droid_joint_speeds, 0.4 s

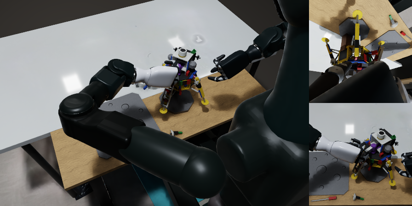R joints -96 -68 109 -31 -99 0 -16, 366 -105 237, 48 45 -75, -64 77 4, 31, tips -29 55 215, -22 102 208, -28 67 143, -46 80 131, -69 89 130. L joints -75 45 -80 12 114 8 65, 433 8 233, 34 -80 -50, -89 -44 10, 12, tips 9 78 217, 3 111 213, 16 73 153, 34 84 140, 58 94 142. Camera -140 383 901, 56 -28 -78, -45 -89 0

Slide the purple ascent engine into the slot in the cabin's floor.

[0.00, 0.00, 0.00, 0.00, 0.00, 0.00, 0.00, 0.62, 0.000, 0.000, 0.000, 0.000, 0.000, 0.000, 0.000, 0.000, 0.000, 0.000, 0.000, 0.000, 0.000, 0.000, 0.000, -0.02, -0.03, -0.01, 0.03, 0.00, -0.03, -0.01, 1.00, 0.000, 0.000, 0.000, 0.000, 0.000, 0.000, 0.000, 0.000, 0.000, 0.000, 0.000, 0.000, 0.000, 0.000, 0.000]
